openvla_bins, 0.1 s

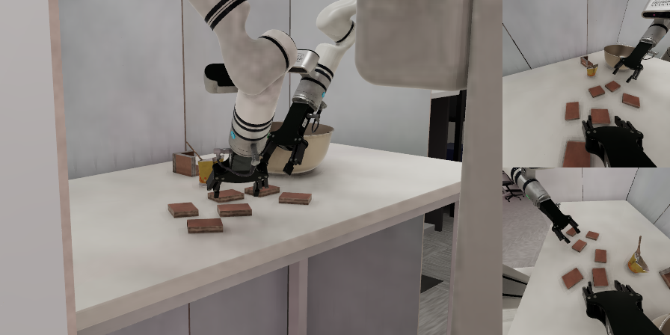R 50 -7 1356, -42 88 -24, -70 -15 70, 63. L -25 35 1159, -13 54 83, 98 -3 18, 63. Camera 326, 0 -98 -21

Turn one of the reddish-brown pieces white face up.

125 131 126 128 128 128 255 128 128 128 128 128 128 255
